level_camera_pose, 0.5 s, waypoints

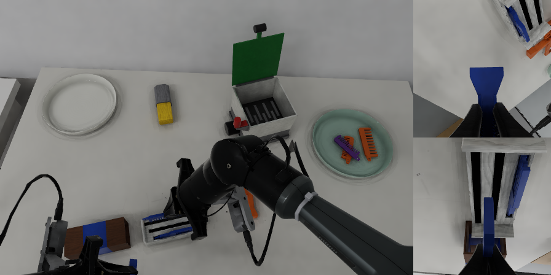R -66 599 190, -56 82 -13, 22 0 -98, 4. L -131 576 75, 72 65 26, 20 -55 81, 12. Camera 688, 0 86 51, 100 0 0
R483650298444582487522500402004 L467644269572565526520445581012

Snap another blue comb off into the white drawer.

R484653297444582487522500403000 L467644269572565526520445581000
